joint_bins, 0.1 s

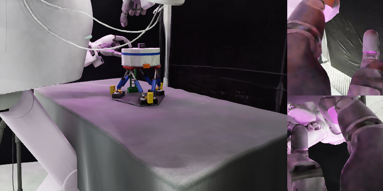R joints 83 -55 23 123 -92 33 1, 342 -10 325, -5 31 -95, -71 -68 -18, 25, tips -49 -80 195, -46 -111 194, -27 -78 95, -8 -80 90, 11 -87 79. L joints 8 -50 59 112 -134 -37 -10, 442 128 210, 68 -60 -42, 67 26 70, 37, tips -52 72 195, -52 121 195, -30 81 94, -8 84 90, 10 90 79. Camera -225 -891 267, 58 78 -22, 80 -60 0

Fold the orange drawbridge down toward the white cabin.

128 128 128 128 128 128 128 72 128 128 128 128 128 128 128 128 128 128 128 128 128 128 128 124 119 137 133 136 124 133 97 128 128 128 128 128 128 128 128 128 128 128 128 128 128 128
